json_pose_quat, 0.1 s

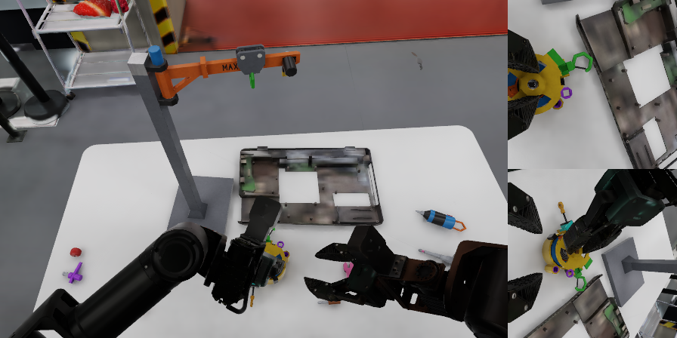R 386 -85 126, 37 64 -67, 87 -50 -1, 51. L 427 8 71, 40 -20 -89, -43 -90 1, 28. Camera 144 -2 845, 56 5 -82, 1 -100 -5
{"right": {"position": [0.386, -0.085, 0.126], "rotation": [0.206, -0.792, -0.456, -0.349], "gripper": 0.051}, "left": {"position": [0.427, 0.008, 0.071], "rotation": [0.054, 0.949, -0.215, 0.225], "gripper": 0.028}}

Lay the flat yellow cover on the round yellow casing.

{"right": {"gripper": 0.050}, "left": {"position": [0.427, 0.009, 0.070], "rotation": [0.054, 0.949, -0.215, 0.226], "gripper": 0.000}}
